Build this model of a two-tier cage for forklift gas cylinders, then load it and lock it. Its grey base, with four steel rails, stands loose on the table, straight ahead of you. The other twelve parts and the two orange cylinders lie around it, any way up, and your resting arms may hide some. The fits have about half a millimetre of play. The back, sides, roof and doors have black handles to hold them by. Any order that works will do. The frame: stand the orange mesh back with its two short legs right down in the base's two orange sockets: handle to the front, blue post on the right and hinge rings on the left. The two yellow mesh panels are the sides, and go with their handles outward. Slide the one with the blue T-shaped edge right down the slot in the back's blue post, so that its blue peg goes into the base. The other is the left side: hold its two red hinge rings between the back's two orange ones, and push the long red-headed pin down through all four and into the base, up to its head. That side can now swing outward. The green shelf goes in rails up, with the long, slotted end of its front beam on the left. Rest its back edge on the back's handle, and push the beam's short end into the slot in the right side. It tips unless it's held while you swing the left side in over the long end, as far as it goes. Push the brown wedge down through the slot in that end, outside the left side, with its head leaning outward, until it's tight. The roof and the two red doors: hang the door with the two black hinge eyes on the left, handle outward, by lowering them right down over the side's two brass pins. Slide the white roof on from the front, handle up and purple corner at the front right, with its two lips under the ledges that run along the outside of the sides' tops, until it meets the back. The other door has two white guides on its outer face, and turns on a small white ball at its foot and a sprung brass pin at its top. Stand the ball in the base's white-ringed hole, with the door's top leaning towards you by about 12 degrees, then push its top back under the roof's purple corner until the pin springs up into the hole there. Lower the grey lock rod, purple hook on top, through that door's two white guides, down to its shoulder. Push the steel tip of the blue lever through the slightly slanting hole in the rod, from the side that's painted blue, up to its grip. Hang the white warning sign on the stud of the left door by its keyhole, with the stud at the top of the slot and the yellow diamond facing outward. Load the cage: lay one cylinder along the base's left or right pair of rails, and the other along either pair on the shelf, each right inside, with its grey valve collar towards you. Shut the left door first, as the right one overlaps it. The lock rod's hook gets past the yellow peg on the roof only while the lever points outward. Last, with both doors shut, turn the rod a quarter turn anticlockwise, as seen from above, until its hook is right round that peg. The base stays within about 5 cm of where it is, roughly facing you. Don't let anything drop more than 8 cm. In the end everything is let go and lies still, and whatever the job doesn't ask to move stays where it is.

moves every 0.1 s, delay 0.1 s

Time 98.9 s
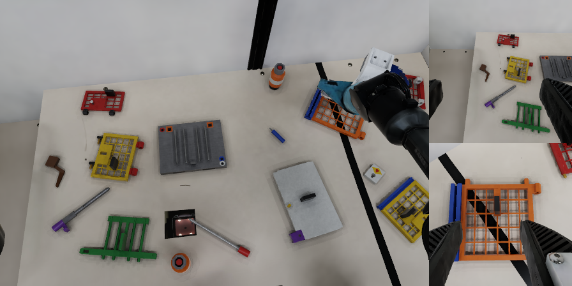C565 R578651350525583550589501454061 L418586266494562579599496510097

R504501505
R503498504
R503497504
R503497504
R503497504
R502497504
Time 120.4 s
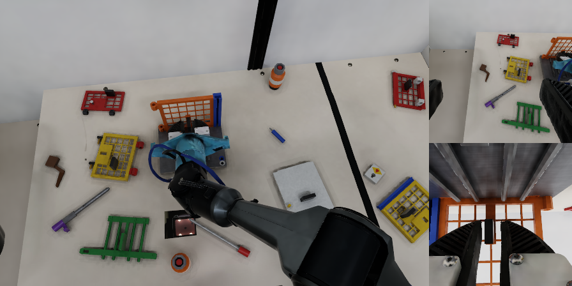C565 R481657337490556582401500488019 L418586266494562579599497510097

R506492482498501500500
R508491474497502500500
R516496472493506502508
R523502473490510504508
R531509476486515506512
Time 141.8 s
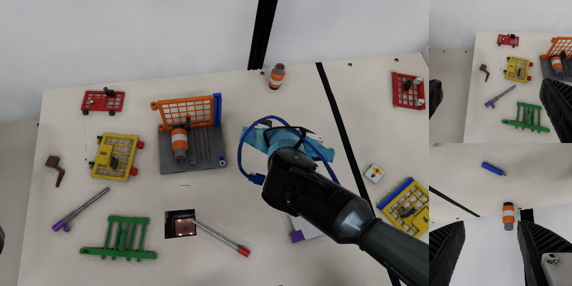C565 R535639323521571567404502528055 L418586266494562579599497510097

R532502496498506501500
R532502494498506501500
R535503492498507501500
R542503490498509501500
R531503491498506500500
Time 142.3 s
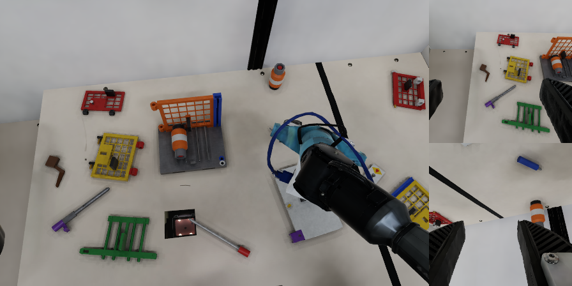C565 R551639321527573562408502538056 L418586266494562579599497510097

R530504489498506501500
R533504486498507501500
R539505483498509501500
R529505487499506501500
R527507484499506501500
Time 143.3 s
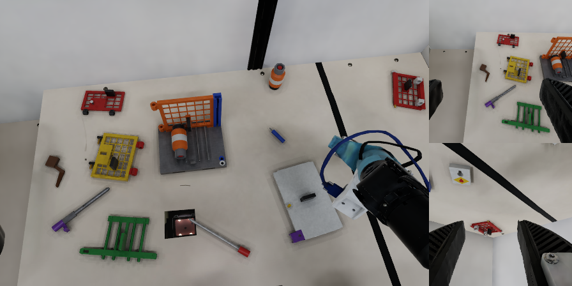C565 R577642309538577551419501558056 L418586266494562579599497510097

R528513470499509502500
R521511477499507501500
R519511476499507502500
R519512472499508502500
R523515466499509503500
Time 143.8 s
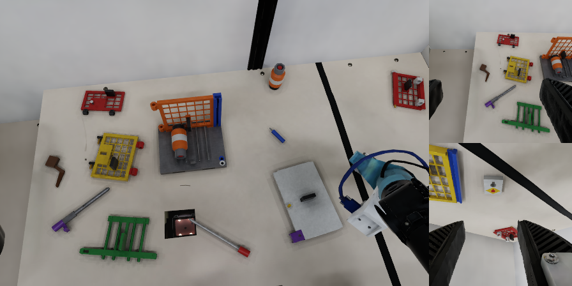C565 R587645299542578546426500567056 L418586266494562579599497510097

R517512474499507502500
R513512476499506502500
R511511478499506502500
R511512477499506502500
R509511480499505502500
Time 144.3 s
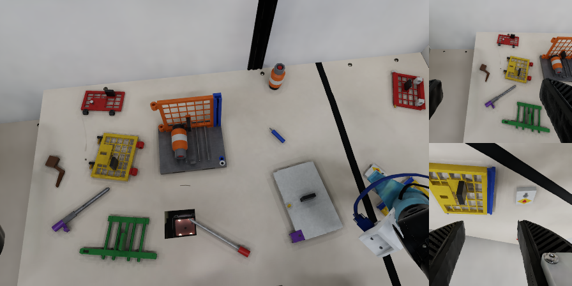C565 R594650289544580540434500575056 L418586266494562579599497510097

R507509483500504501500
R505507488
R503506490500502501500
R503505491500502501500
R503506491500502501500
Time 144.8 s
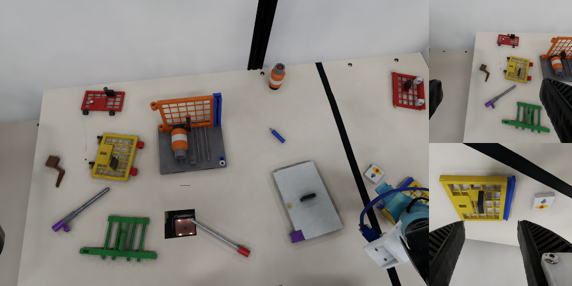C565 R597652283546581537438499578056 L418586266494562579599497510097

R503506490500502501500
R503506490500502501500
R502506492
R500505495
R499503497
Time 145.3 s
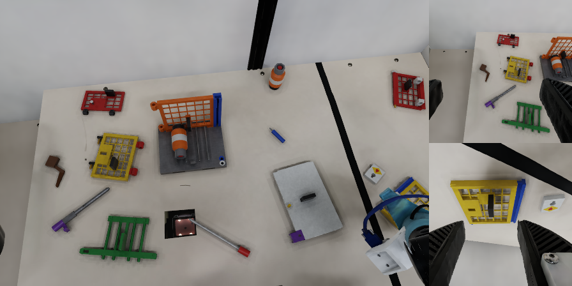C565 R598653280546581536440499580056 L418586266494562579599497510097

R499502498
R499503498
R499503498
R500502499
hold
hold
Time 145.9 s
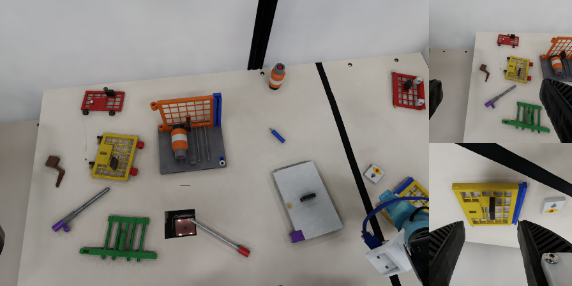C565 R598654280546581536440498580056 L418586266494562579599497510097

hold
hold
R502504500499501500494
R504507502499501500494
R508514504499501500478
R511518507499500500481
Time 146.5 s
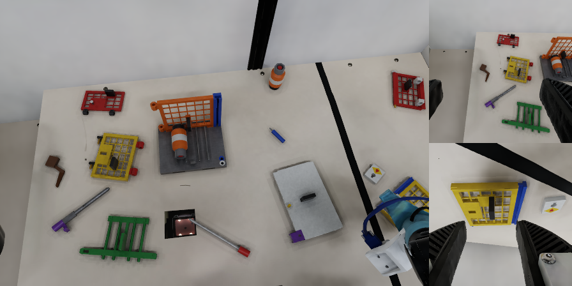C565 R598655280546581536440498580049 L418586266494562579599497510097

R511520508499500500481
R510518508500500500490
R509516507500500500494
R506511504
R505508503
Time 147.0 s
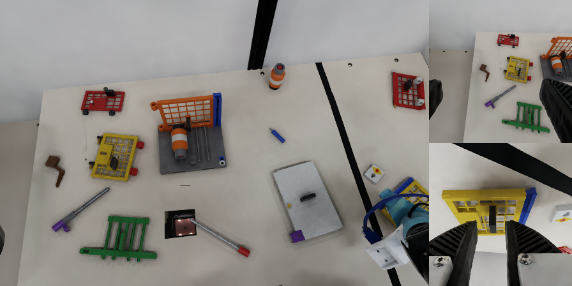C565 R602662282546582536441498580028 L418586266494562579599497510097

R504508502
R505510502
R505510502
R504509502
R503508502
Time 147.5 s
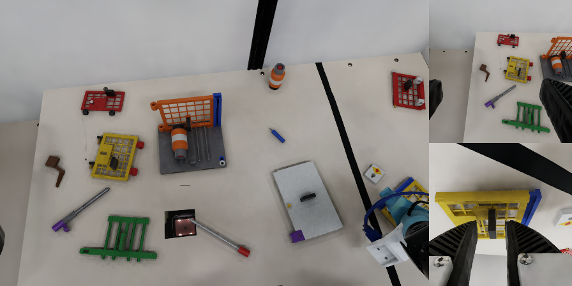C565 R604664284546581536440498580028 L418586266494562579599497510097

R503507501
R503506500
R502504499
R501504499
R500503499
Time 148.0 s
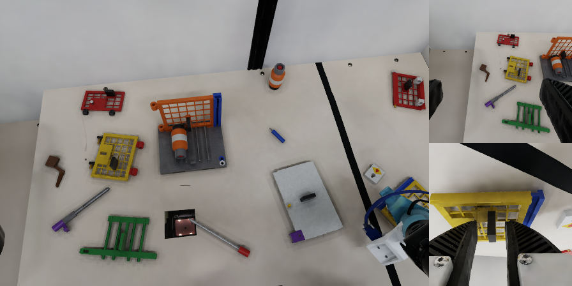C565 R605665284546581536440498580028 L418586266494562579599497510097

R500503499
R500503499
R500503499
hold
hold
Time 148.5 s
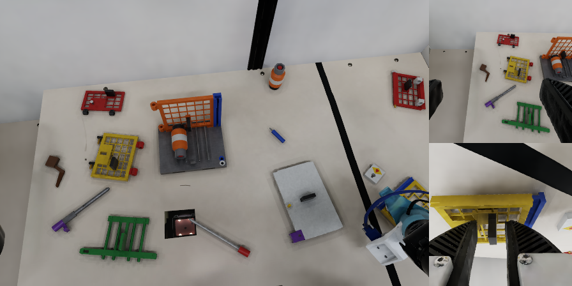C565 R605666284546582535441498580028 L418586266494562579599497510097

hold
hold
R500500500499500499472
R500500500499500499472
R500500500500500500485
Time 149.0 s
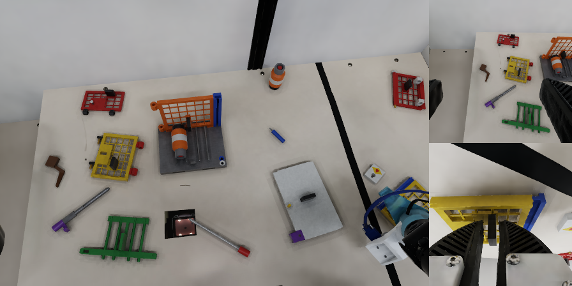C565 R605666284546582535440498580011 L418586266494562579599497510097

R501499499500501500492
R501499499500500500492
R500499500500500500492
hold
hold
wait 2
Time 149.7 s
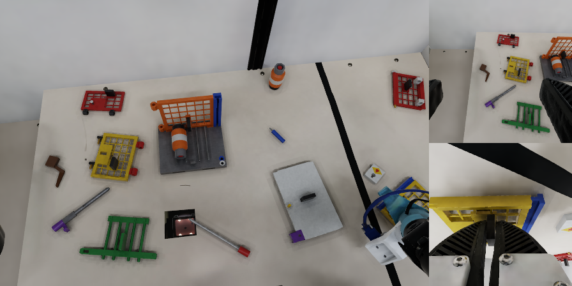C565 R605666285545582535440498580008 L418586266494562579599497510097

R501496500 L500503505
R501492501 L499506510
R500484502 L501513522496502501492
R500477503502501500492 L504519533493504502492
R500480504 L503516528493504502495
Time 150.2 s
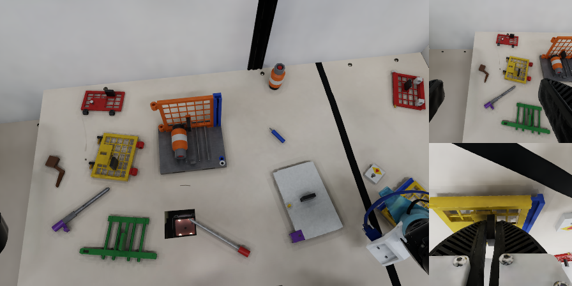C565 R604664284545583534440499580008 L418588270495563577600497508092

R497483507504503502492 L509515529496504503493
R495483510505505504492 L515514531497506505493
R494482512506506505492 L518514534498506505500
R491483514507507507492 L522514533499506506493
R488485515507509509492 L527513532500507506494
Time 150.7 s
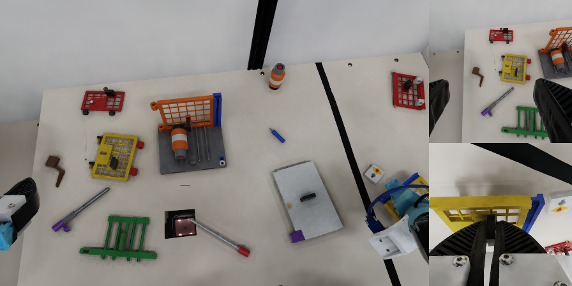C565 R602659286543584535446493584008 L423594282498568573600503500082

R486485517508510510492 L532512531501508506500
R490488513506507507492 L522508522502505504500
R488489513506507508492 L525507519502506504495
R485489514507508509492 L531506518503507504495
R482487516508509512492 L539507520504509505500
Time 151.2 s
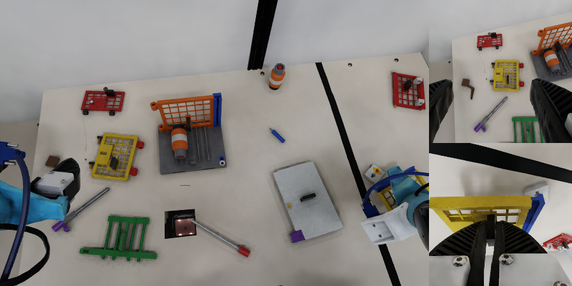C565 R597656290536586535456483588008 L434599291500568573599510490075

R487489514506508509492 L529506515503507503500
R485488514506507509492 L530506512503507503495
R481487514506507510492 L535506510503509503495
R477486516506508513492 L543506511504511503500
R483489513505507510492 L532506509503508503500
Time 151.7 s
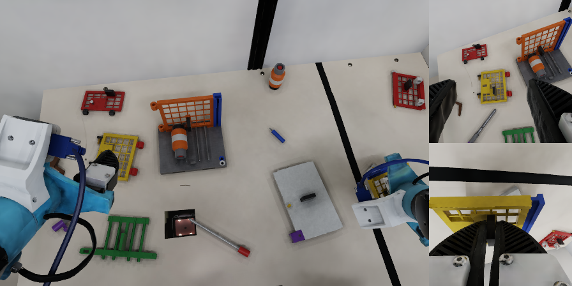C565 R590652294528588538468472590008 L448601296506565576597515479069

R481488513505506511492 L533506506504508502500
R478487514505506512492 L537506504504509502500
R473485515505507514492 L544506503504510502500
R479488513504505511492 L534505502503508502500
R478488512504505511492 L534505500503508502492
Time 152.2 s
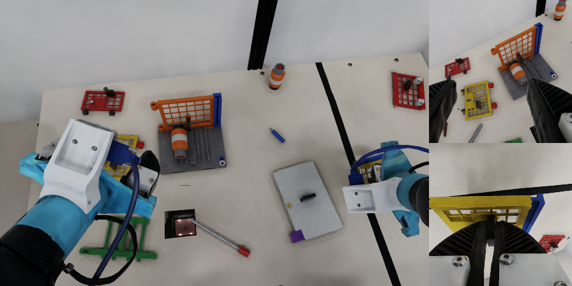C565 R580648298516590541480463591008 L462603298514562577593520468069

R475486513503505513492 L538504497504509501492
R470483514504506515492 L544505496505511501500
R477487512503505512492 L534504497504509501500
R474487511503504513492 L534506495503509501500
R469486511503504515492 L537506491503509501500
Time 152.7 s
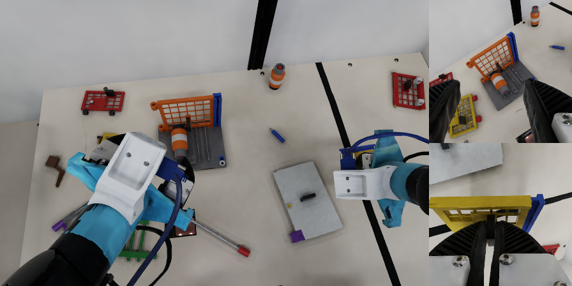C565 R570643302503590543491458590008 L476604297522558578588523458062

R466485511503504516492 L540507490503510501500
R462485511503504518492 L534506491503509501500
R459486510503504520492 L527505493502507501500
R465488509503504517492 L519504494502505500500
R463488508502504518492 L512503497501503500500
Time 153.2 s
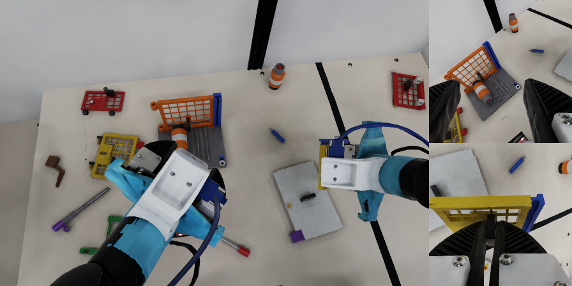C565 R554639304482587545505455589008 L490606293531556577582526449062

R461486508502504520492 L507502499
R467487508502504517492 L504503499
R466484508502505518492 L504502499
R464482508502505519492 L504502499
R470484508502505517492 L504502499
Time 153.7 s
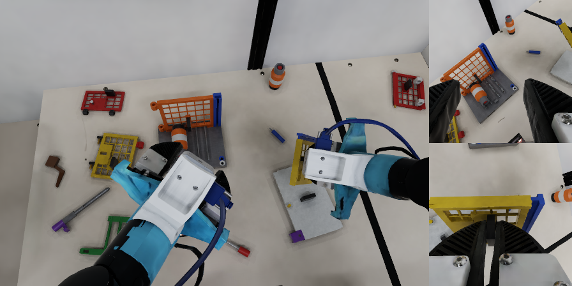C565 R540635305465582545517458589008 L491606293531556577581526448062

R469482508501505518492 L503502500
R467480507500505520492 L502501500
R473483506500505517492
R472480506499505518492
R469478505499506520492
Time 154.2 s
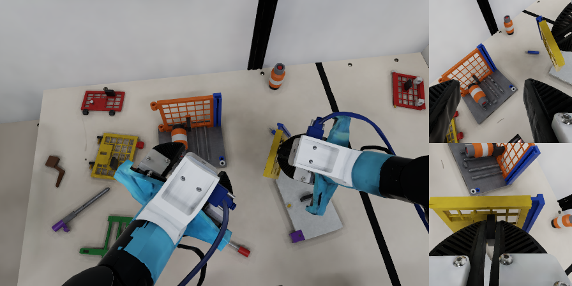C565 R527628306448571547530464588008 L491606293532556577581526448062

R476482505499505516492
R475479505498506518492
R473475504497506521492
R480480504498505516492
R481479504497505517492
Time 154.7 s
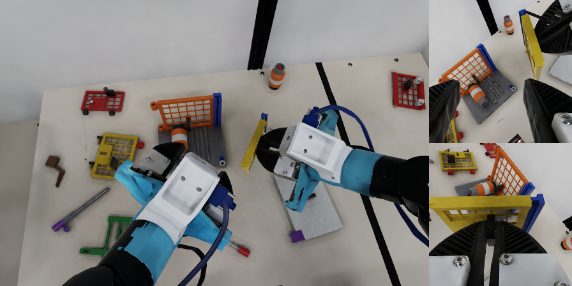C565 R516620306434558548541475588008 L491606293532556577581526448062

R481479504497505517492
R482480504497505516492
R485481504497505514492
R488484504497504512492
R490486503496504511492
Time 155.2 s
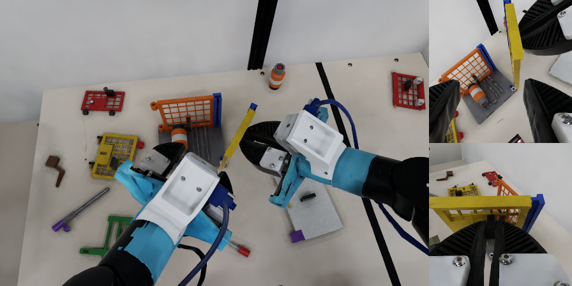C565 R508612306425545549549487586008 L491606293532556577581526448062

R492488503497503510492
R494490503497503508492
R496492503498503506492
R496493503498503506492
R495493503498503506492
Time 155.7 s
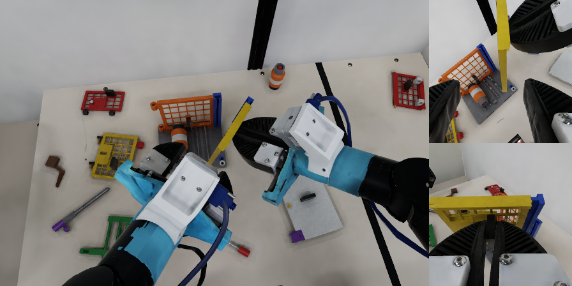C565 R505608306422539550552495585008 L491606293532556577581526448062

R495491503497503507492
R497493503498502505492
R499496503498502503492
R500497503
R500498503
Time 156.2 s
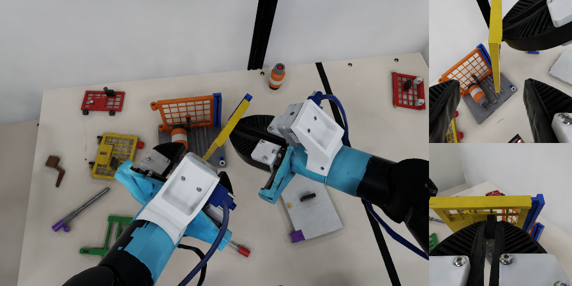C565 R504606307421535550554499584008 L491606293532556577581526448062

R500498502
R500498502
R500498503
R500498502
R500498502
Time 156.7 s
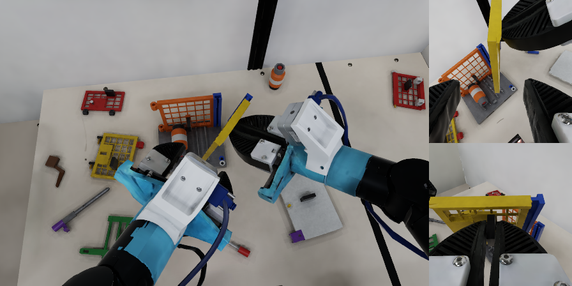C565 R504606307421535551554500584008 L491606293532556577581526448062

R500498501
hold
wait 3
L500502503500500500490
L500505506500500500490
L502508511500500500480
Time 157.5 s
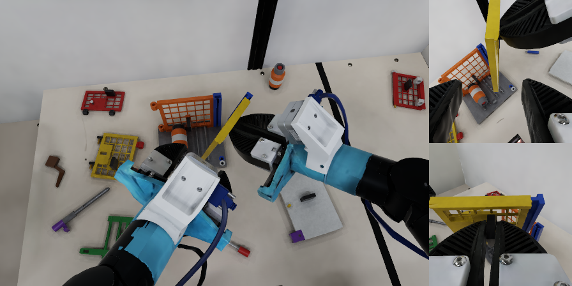C565 R504606307422535551555500584008 L492607293532556577581526447055

L503511515500500500485
L504511517500500500486
L504510516501500500493
L503507514
L502505512
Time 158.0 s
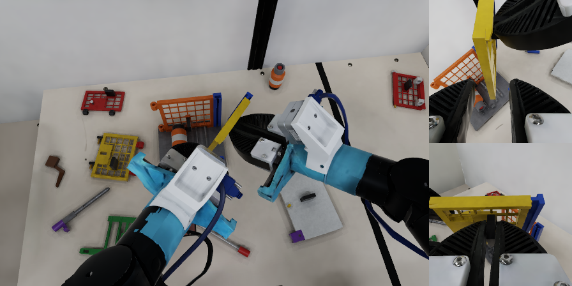C565 R504606307422535551555500584008 L494612298533556576580527446032

L502504511
L502503510
L501502510
L501500508
L500498508
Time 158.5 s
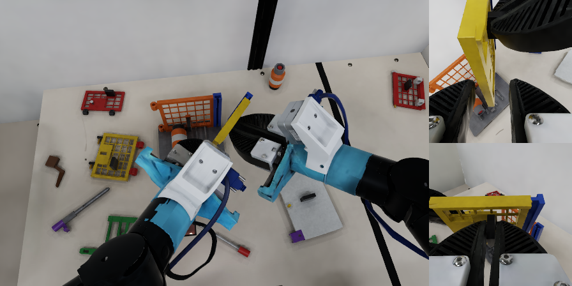C565 R504606307422535551555500584008 L495615301532557576579527446032

L501497508
L500496507
L500495505
L500493505
L499493504
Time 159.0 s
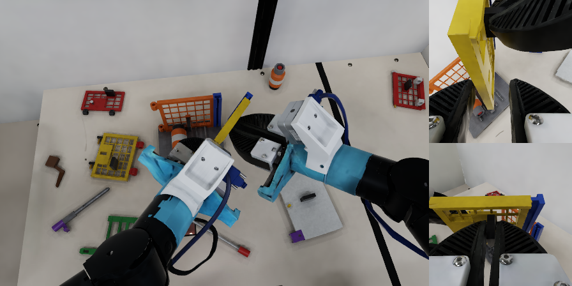C565 R504606307422535551555500584008 L496617302532557576579528446032

L499493504
L499493504
L500494503
L500495502
L500498501
hold
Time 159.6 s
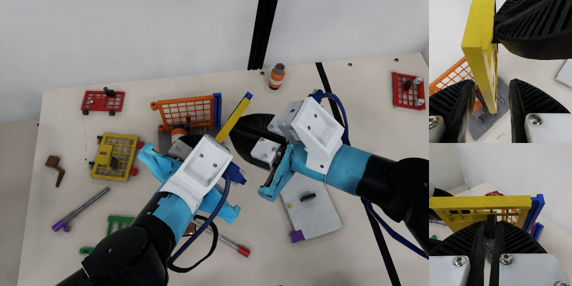C565 R504606307422535551555500584008 L496615303532556577580527447032

hold
hold
L500500500500500500468
L500500500500500500468
L500500500500500500482
L500500500500500500492
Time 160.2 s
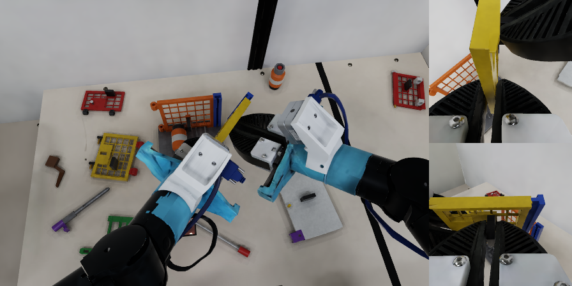C565 R504606307422535551555500584008 L495615304532555577581527447008

L500500499500500500492
L500500499500500500492
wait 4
R500500500500500500518
R500500500500500500518
R500500500500500500514
hold
hold
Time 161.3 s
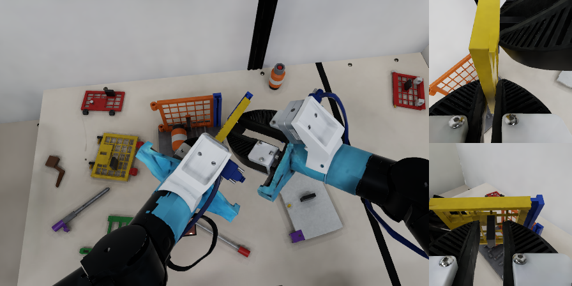C565 R504606307421535551555501584023 L495615304532555577581526447008

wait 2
R504499497
R508497495
R510496492
R511496490
R510497490
R509499490
R508500491
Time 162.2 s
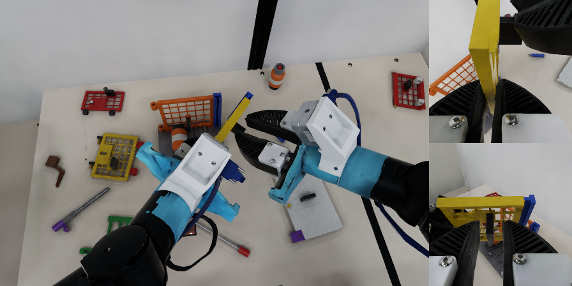C565 R507603306421534552555501583023 L495615304532555577581526447008

R508501491
R507501491
R507501492
R505502493
R503503495
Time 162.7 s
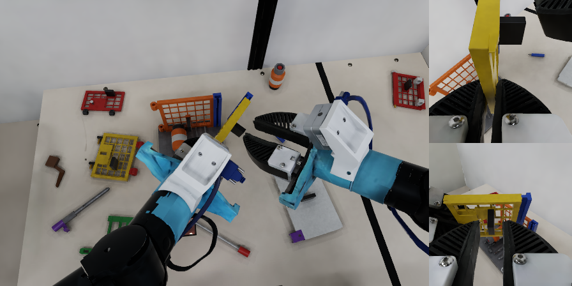C565 R510602304421534551555500584023 L495615304532555577581527447008

R501504496
R501504496
R501504496
R501504497
R501503497
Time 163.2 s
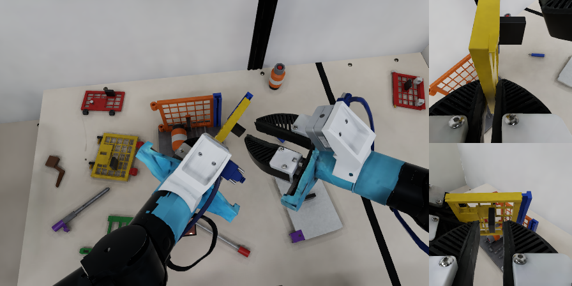C565 R511602303421534551555501584023 L495615304532555577581527447008

R501502498
hold
hold
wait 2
R505502499499502500500 L502500502499498499492
R510505498496503500500 L503500505498496499492
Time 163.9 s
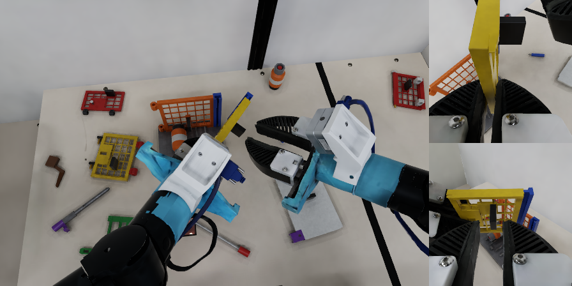C565 R511603303421535551555501584023 L495615304532556577581527447008

R520512495491507500500 L505500511497490497492
R528517492487510500500 L508499517496485494492
R533521489483513500500 L510500519495481492492
R534523487482514500500 L510500521496479492492
R523517491487509500500 L507500514497485494492
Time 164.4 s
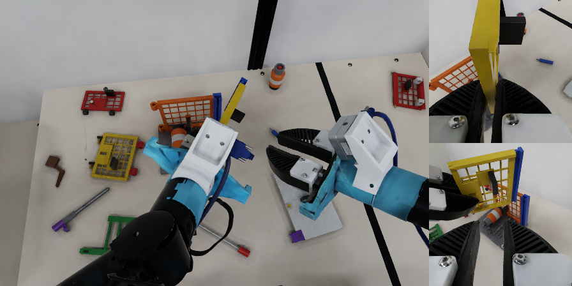C565 R521608300428543555565512575023 L496615309521558579590521461008

R522518490487510500500 L506501513498485494492
R525519488486512500500 L507501513498483493492
R519514490489510500500 L507500510499487494492
R518515490489509500496 L506501509500486494492
R517514491490509500500 L505501509500485494492
